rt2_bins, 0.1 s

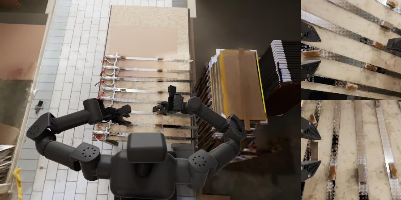R 356 -54 107, 1 44 -90, -4 -90 -44, 44. L 283 139 105, 7 -44 -90, -95 -30 8, 40. Camera 39 -21 1313, 31 2 -95, 8 -100 1

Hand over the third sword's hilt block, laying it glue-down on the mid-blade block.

0 129 125 122 113 127 128 176 125 129 122 141 131 131 160
